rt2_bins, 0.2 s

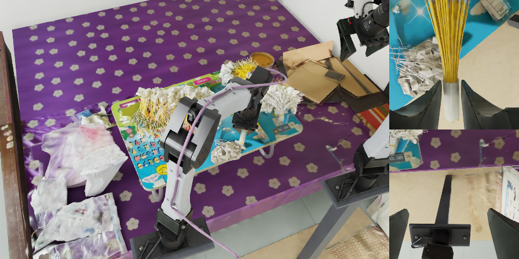R 274 -354 302, 43 2 -90, 0 -100 -2, 87. L 242 -2 104, 33 -25 -91, -58 -81 1, 20. Camera -376 360 977, 60 -19 -78, -30 -95 0

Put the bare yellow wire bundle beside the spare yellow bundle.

0 128 128 128 128 128 128 0 130 89 121 129 127 171 255
